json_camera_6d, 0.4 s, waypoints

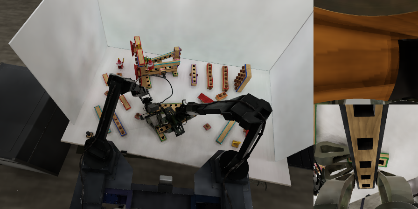R 42 128 993, -43 48 76, 44 85 -29, 32. L 6 132 1055, 37 93 2, 90 -36 25, 31. Camera 996, 1 -50 -87
{"right": {"position": [0.042, 0.128, 0.993], "rotation": [0.789, -0.209, 0.578, 0.437, 0.852, -0.289], "gripper": 0.032}, "left": {"position": [0.006, 0.132, 1.055], "rotation": [-0.245, 0.072, 0.967, 0.898, -0.359, 0.254], "gripper": 0.031}}

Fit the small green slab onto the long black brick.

{"right": {"position": [0.040, 0.125, 1.003], "rotation": [0.787, -0.211, 0.580, 0.427, 0.864, -0.266], "gripper": 0.000}, "left": {"position": [0.005, 0.136, 1.055], "rotation": [-0.248, 0.069, 0.966, 0.901, -0.351, 0.257], "gripper": 0.000}}
